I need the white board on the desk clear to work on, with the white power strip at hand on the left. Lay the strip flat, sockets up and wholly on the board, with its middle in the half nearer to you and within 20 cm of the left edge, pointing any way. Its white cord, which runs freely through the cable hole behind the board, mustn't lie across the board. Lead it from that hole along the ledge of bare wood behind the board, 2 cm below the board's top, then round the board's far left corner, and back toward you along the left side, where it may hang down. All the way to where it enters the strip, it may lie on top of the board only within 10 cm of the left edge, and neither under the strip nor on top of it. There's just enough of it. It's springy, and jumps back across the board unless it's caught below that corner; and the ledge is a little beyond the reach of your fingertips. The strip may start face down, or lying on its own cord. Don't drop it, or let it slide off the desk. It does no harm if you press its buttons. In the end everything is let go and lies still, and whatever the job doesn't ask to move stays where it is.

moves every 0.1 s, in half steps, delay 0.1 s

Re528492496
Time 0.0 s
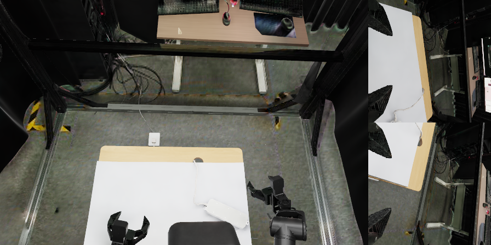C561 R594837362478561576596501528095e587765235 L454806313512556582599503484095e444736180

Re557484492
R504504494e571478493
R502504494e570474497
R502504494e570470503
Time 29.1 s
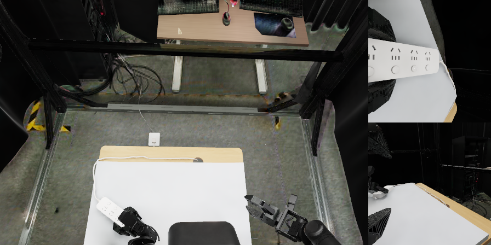C561 R566819330421530553523595480095e631735243 L424873320435563542555500584070e450769241

L488496501
L494498500
hold
hold
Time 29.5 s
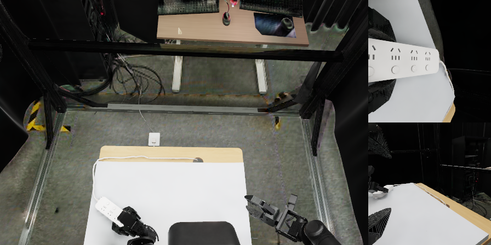C561 R566819330421530553523595480095e631735243 L423872320434562542554500584070e450769241

hold
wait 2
L500500500500500502526
L500498500500500502526
L504500500500500500523
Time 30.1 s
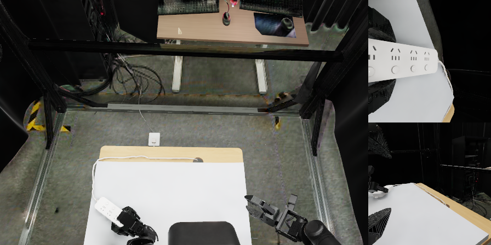C561 R566819330421530553523595480095e631735243 L422872320433561542554501584083e450769241

L504500500500502498511
L508494495e484498499
L511488489e478498496
L525468490
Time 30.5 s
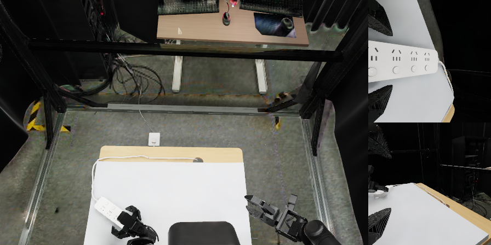C561 R566819330421530553523595480095e631735243 L423870319434562542554500584095e447768239

L535454483
L540436475
L540422473
L534420480
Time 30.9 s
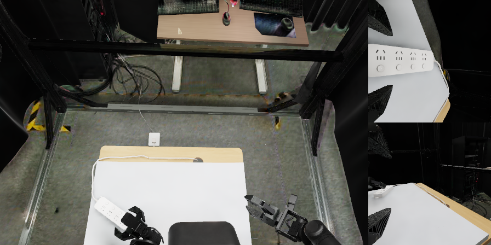C561 R566819330421530553523595480095e631735243 L430857315433562542554501584095e440766233

L527426484
L517446489
L511466493
L504484496e508498479
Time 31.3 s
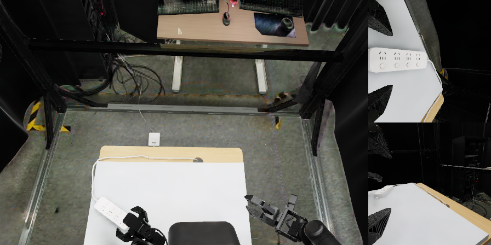C561 R566819330421530553523595480095e631735243 L434846313434562543554500584095e434764228

L502494498e515500483
L498502494
hold
hold
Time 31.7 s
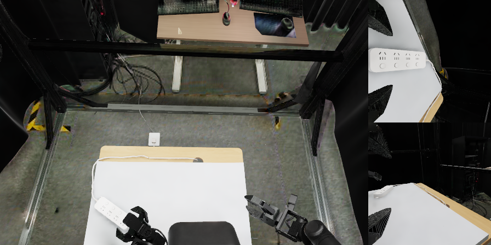C561 R566819330421530553523595480095e631735243 L434845313434562543555500584095e434764226

hold
hold
hold
hold
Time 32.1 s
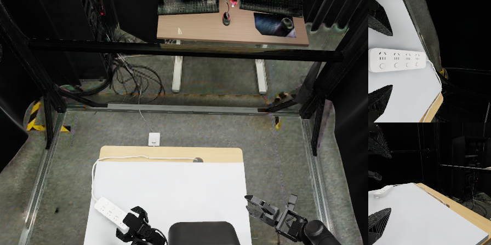C561 R566819330421530553523595480095e631735243 L434845313434562543555500584095e434764226

hold
hold
hold
hold
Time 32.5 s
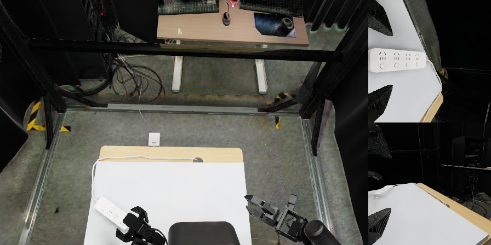C561 R566819330421530553523595480095e631735243 L434845313434562543555500584095e434764225

hold
hold
hold
hold
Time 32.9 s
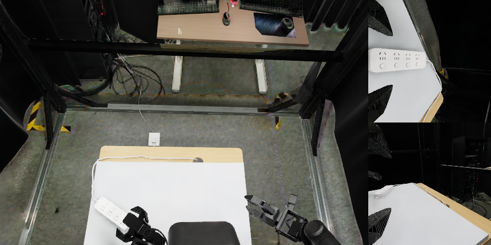C561 R566819330421530553523595480095e631735243 L434845313434562543555500584095e434764225

done
